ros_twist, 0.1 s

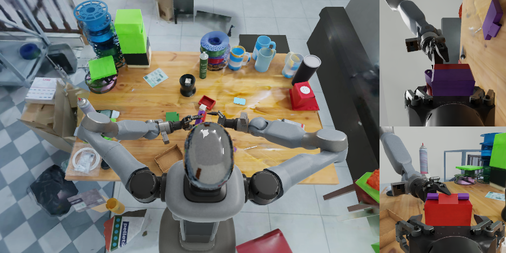R 441 -23 147, 25 93 -26, 97 -26 -2, 103. L 446 -12 148, 25 -97 -1, -1 0 -100, 83. Camera -190 39 1229, 48 2 -88, 2 -100 -1

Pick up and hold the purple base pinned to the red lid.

right_twist: {linear: {x: 0.018, y: 0.087, z: -0.028}, angular: {x: 0.00, y: 0.00, z: 0.00}}
right_gripper: {position: 0.103}
left_twist: {linear: {x: 0.000, y: 0.000, z: 0.000}, angular: {x: 0.00, y: 0.00, z: 0.00}}
left_gripper: {position: 0.042}
